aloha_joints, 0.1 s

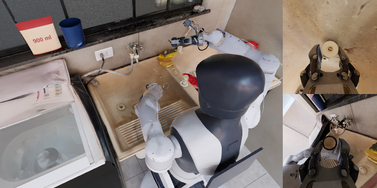R joints 47 -38 -43 -83 69 -25 37, 545 -154 569, 46 87 -14, 66 -45 -60, 47. L joints 12 -106 46 -34 14 -24 -47, 554 32 39, 35 18 -92, -93 2 -36, 55. Camera -223 436 1261, 56 -28 -78, -44 -90 0
[0.217, -1.849, 0.809, -0.587, 0.248, -0.413, -0.822, 0.43, 0.828, -0.665, -0.755, -1.455, 1.201, -0.436, 0.639, 0.37]

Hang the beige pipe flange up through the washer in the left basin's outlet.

[0.177, -1.838, 0.798, -0.640, 0.229, -0.401, -0.844, 0.38, 0.828, -0.665, -0.755, -1.455, 1.201, -0.436, 0.639, 0.29]
